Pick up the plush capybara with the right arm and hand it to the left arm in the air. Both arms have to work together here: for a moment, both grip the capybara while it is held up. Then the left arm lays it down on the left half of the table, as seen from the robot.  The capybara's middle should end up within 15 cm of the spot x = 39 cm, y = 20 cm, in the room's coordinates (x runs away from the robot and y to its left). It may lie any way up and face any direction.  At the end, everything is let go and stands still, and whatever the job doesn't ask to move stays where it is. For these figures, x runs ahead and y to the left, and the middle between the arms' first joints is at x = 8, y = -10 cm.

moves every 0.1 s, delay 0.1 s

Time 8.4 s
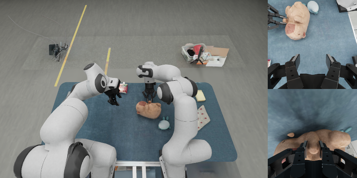C558 R535774389503562422595474483023e559662349 L475718361540590485482492402056e437623257

R500500500500500500477
R499492500501501500477 L502500502500501499500
R498483500502501499490 L505499503500502498500
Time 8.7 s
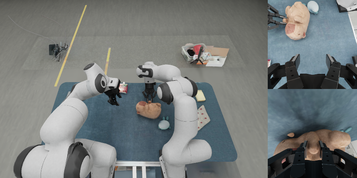C558 R535774389503562422595474483023e559661348 L475718361540590485482492402056e437623257

R491468497504501499490 L509500505499503496500
R484461494505501498490 L511501506499503495500
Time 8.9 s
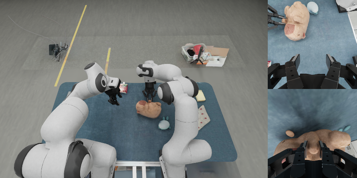C558 R534768389503565424595474482023e559657345 L477717362542589484479492402056e437623259

R471458491506502498490 L511503505499504495500
R462460490507502498490 L511504504499504496500
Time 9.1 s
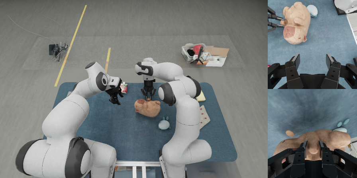C558 R529759388504568427594473480023e558650340 L479718363544588482476492403056e437622262

R455466488507502497490 L510506502499504496500
R453471486507502497490 L510508501499504495500
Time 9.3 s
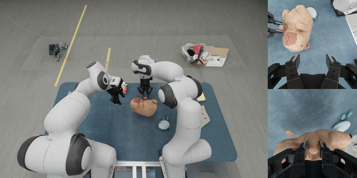C558 R519751386505572431593472477023e555645335 L481719364545587480473491404056e438622265

R456480488505502498490 L508508499499503495500
R463484490505502499490 L506507499500503496500
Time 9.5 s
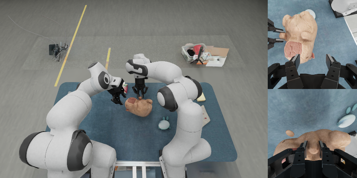C558 R509746383505575434593472475023e553642332 L483721363548585477470491405056e438621268

R475491494503501499490 L504504499500502497500
R482493495502501499490 L503503500
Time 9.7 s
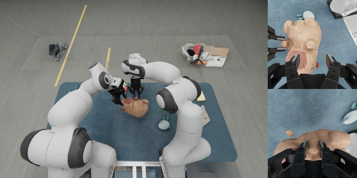C558 R503743382505577437592472474023e552641330 L484722363549584476469492405056e438621269

R492498497 L501502500
R497499500
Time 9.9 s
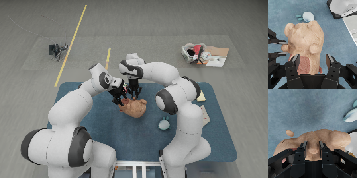C558 R501743381506577437592471473023e551640329 L484723363549584476468491406056e438621269

hold
hold
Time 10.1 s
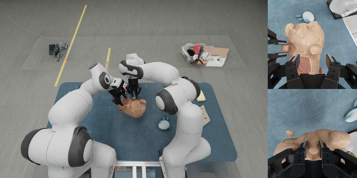C558 R501743381506577437592471473023e551640329 L484723363549584476468491406056e438621269

L504508498
L508515496
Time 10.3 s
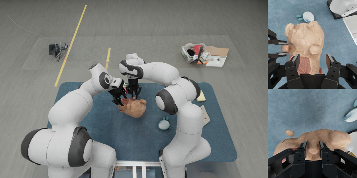C558 R501743381506577437592472473023e551640329 L484723363549584476468492405056e438621270

L511521495
L512522496501500499500
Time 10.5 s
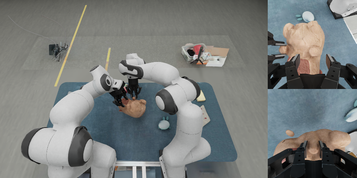C558 R501743381505577437592472473023e551640329 L487728361549584476468492405056e439621271

L510517497
L508512497
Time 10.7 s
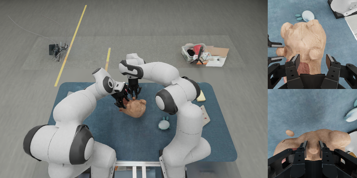C558 R501743381505577437592472473023e551640329 L489732360550583477468492405056e439621272

L504504499500500500460
L502501500500500499460
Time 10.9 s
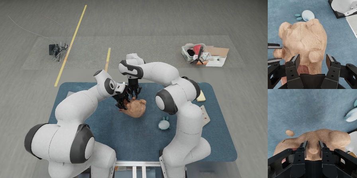C558 R501743381505577437592472473023e551640329 L490733360550583477468493405052e439621273

L500501500500500499460
L500501500500500500460
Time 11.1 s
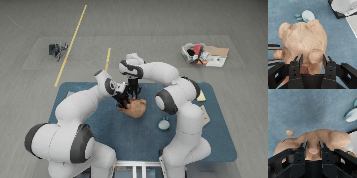C558 R501743381505577437592471473023e551640329 L490733360551583476468492406033e439621273

L500501502500500500467
R498498498 L501501502500500500476
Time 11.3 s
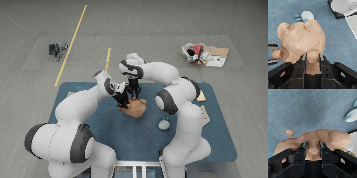C558 R501743382505578437592471473023e551641329 L490733359551583476468492406021e439621273

R498498498 L501501503500500500479
R498498498 L501501503501500500479
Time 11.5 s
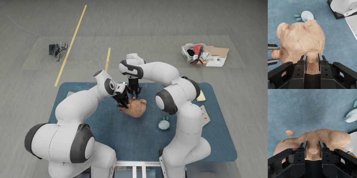C558 R501743382506578437592471473023e551641329 L490733359551583476468492406021e439621273

R498498498 L501501503501499500479
R498498498 L501501503
R498498497 L501501502
R498498497 L501501502
R498498497 L501501502
R499498497 L501500503
R499498497 L501500503
R499498497 L501500503
R499498498500500500533 L501500503
R499498498500500500533 L501500503
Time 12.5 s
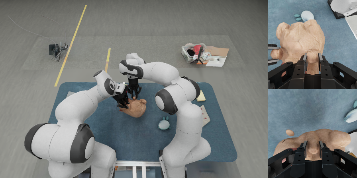C558 R501743382506578437592471473023e551641329 L490733359551583476468492406021e439621273

R499498498500500500532 L501500503
R500499500500500500525 L501500502
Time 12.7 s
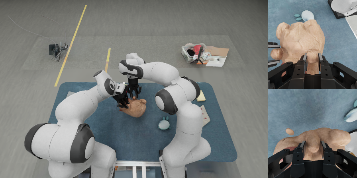C558 R501742381506577437592471473040e551640329 L490734360551583477469493405021e439621273

R501490510500500500516 L493500498
R499479519500500500508 L484500496
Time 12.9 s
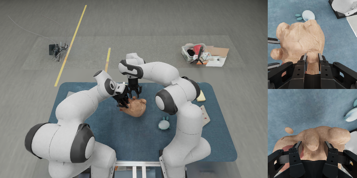C558 R501741382505577437592472473056e551641329 L490734360551583477469493405021e439621273

R499468529 L466501492
R500466531 L455502489499501501490
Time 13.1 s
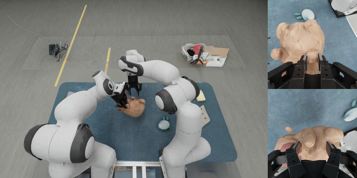C558 R500734387505578437592472473056e550642331 L484734359551583477469493405021e439621271

R500473526 L447505486
R500480520 L446509486
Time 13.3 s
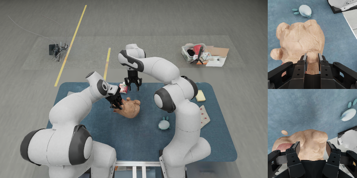C558 R500727393505577437592472473056e550645334 L473735357550583476469492405021e437621269

R500493510 L445514486
R500499504 L446517486
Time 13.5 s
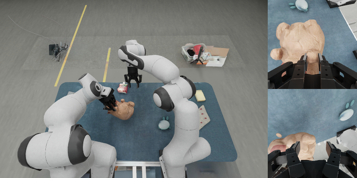C558 R500725395505577437592472473056e549647335 L461738354550583476469492405021e437621268

R501502500 L449524487
R501501501 L452530488
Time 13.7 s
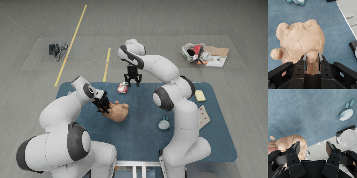C558 R499725395505577437592472473056e549647336 L450742351550583476469492405021e436621270

R502501501 L464534491
R502501501 L475534494
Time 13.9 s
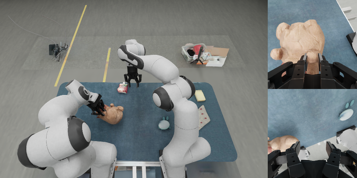C558 R499725395505577437592472473056e549647336 L441750349550583476469492405021e436621276

R502501501 L489528497499500501490
R502501501 L495522499
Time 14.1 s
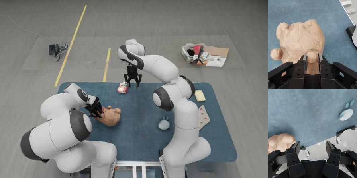C558 R499725395505577437592472473056e549647336 L438756349549583476469491405021e436621282

R502501501 L499512500
L499508500
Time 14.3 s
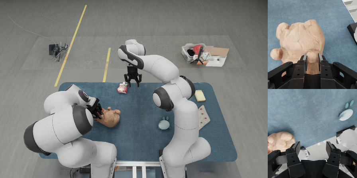C558 R500725395506577437592471473056e549647336 L438759349549584475469490405021e436621285

L499503499
hold
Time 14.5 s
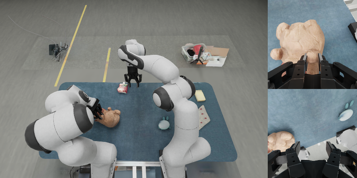C558 R500725395506577437592471473056e549647336 L438760349549583476469491405021e436621286

hold
hold
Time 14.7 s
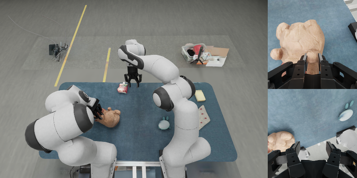C558 R500725395506577437592471473056e549647336 L438760349549583476469491405021e436621286

L500500500500501500535
L500500500500501500535
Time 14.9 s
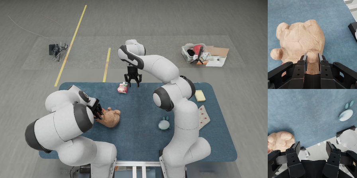C558 R500725395506577437592471473056e549647336 L438760349549583476469491406022e436621286

L499499500500500500534
L498499499500500500525
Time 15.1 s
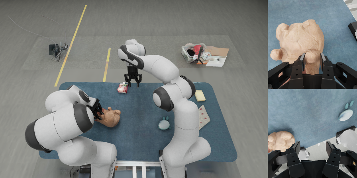C558 R500725395506577437592471473056e549647336 L438760349549583476468491406039e436621286

L492488502500500500516
L486476506499500500507
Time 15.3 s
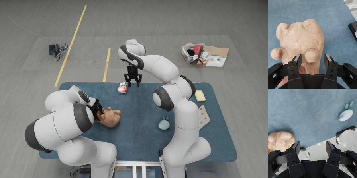C558 R500725395506577437592471473056e549647336 L437759349549584476468491406055e436621285

L478463509
L475460509
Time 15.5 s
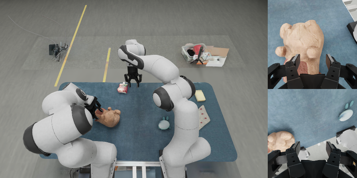C558 R500725395506577437592471473056e549647336 L433751352550583476469491405055e435621282

L480469507
L486478504
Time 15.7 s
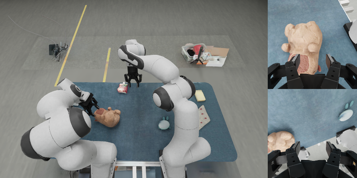C558 R500725395506577437592471473056e549647336 L428744354550583476469491405055e435621280

L495491500
L498497499
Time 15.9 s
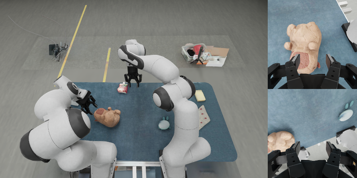C558 R500725395506577437592471473056e549647336 L427742355550583475468491406055e435621280

L500500498
hold
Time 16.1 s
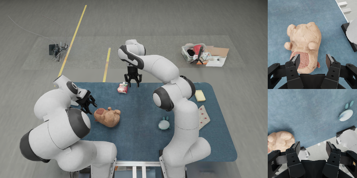C558 R500725395506577437592471473056e549647336 L427742355550583475468491406055e435621280

hold
hold
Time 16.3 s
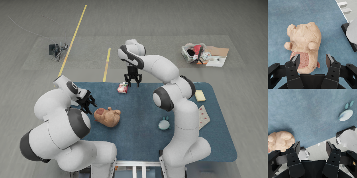C558 R500725395506577437592471473056e549647336 L427742354550583475468491406055e435621280

hold
hold
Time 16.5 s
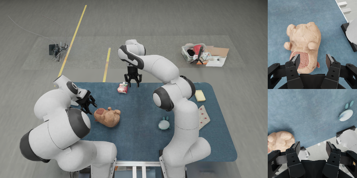C558 R500725395506577437592471473056e549647336 L427742354549583475468490406055e435621280

hold
hold
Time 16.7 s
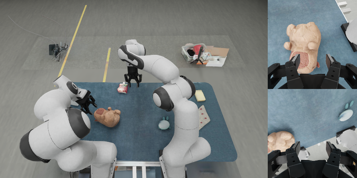C558 R500725395506577437592471473056e549647336 L427742354549583475469490406055e435621279

hold
hold
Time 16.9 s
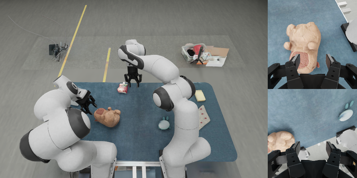C558 R500725395506577437592471473056e549647336 L427742354549583475469490406055e435621279

hold
hold
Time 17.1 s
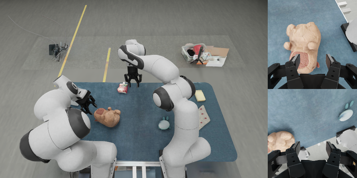C558 R500725395506577437592471473056e549647336 L427742354549583475469490406055e435621279

done
